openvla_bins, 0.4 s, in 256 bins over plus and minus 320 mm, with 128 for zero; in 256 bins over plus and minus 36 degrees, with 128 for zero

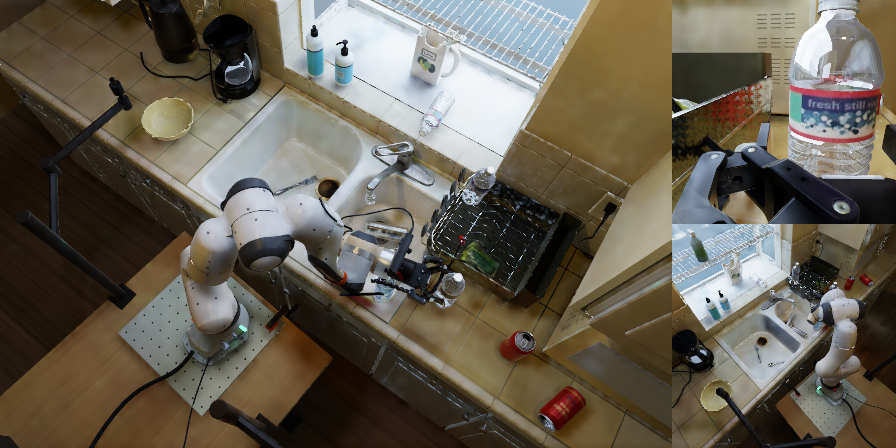R 329 188 1385, 90 35 -26, -44 80 -41, 88. Camera 1410, 1 -45 -89

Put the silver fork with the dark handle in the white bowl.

116 117 121 133 129 131 138
